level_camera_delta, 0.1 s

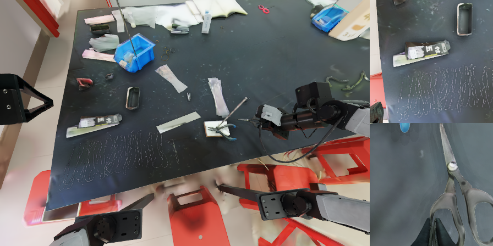R 342 481 194, -31 93 20, 36 -9 93, 4. L -295 213 121, -6 87 49, 99 1 11, 98. Camera 539, 5 92 39, 100 -5 0

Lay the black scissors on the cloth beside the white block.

R498518504503497504496 L500500500
